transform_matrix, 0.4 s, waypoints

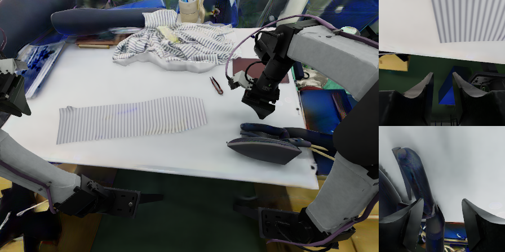R 355 -201 70, -15 10 -98, 95 -26 -17, 56. L 233 588 154, 0 -1 -100, 21 -98 1, 27. Camera 52 -1 548, 41 10 -91, 12 -99 -5
right matrix: 0.274 0.951 -0.145 0.355 0.960 -0.261 0.103 -0.201 0.060 -0.168 -0.984 0.070; gripper: 0.056
left matrix: 0.977 0.212 -0.005 0.233 0.212 -0.977 -0.011 0.588 -0.007 0.010 -1.000 0.154; gripper: 0.027

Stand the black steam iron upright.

right matrix: 0.168 0.957 -0.238 0.326 0.986 -0.161 0.046 -0.225 0.006 -0.242 -0.970 0.083
left matrix: 0.979 0.204 -0.007 0.233 0.204 -0.979 -0.010 0.588 -0.009 0.009 -1.000 0.155; gripper: 0.028
